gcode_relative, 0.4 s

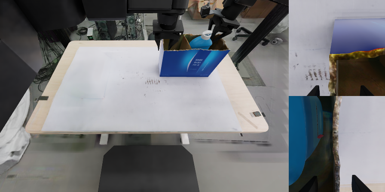R 669 -261 145, 1 18 -98, 100 -2 1, 33. L 620 -56 141, 6 -1 -100, -3 -100 0, 39. Base. Camera 219 26 434, 50 0 -87, 0 -100 0

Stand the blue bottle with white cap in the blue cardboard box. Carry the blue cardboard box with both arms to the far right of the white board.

T1 G91 G1 X-2.9 Y4.0 Z48.4 A1.3 B0.8 C0.3 S34.3
T2 G91 G1 X-0.1 Y1.1 Z48.8 A0.1 B0.5 C0.2 S40.1
